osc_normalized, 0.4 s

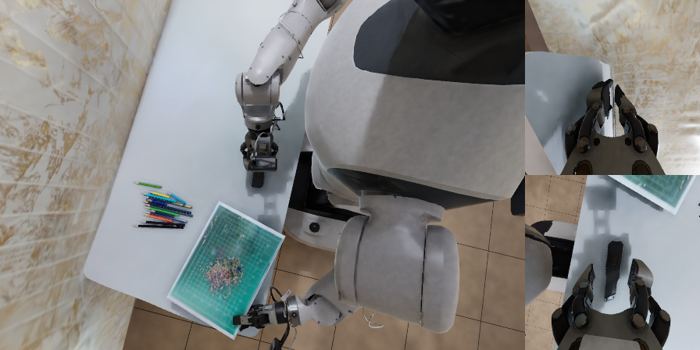R 205 67 79, -12 62 -77, 98 18 -2, 61. L 188 511 60, 94 35 -5, 6 -2 100, 3. Camera 170 210 851, 3 -15 -99, -98 -18 0

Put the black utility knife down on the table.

[0.037, -0.104, 0.164, -0.002, -0.002, 0.001, -0.03, 0.107, -0.008, -0.068, 0.035, 0.154, 0.001, 1.00]
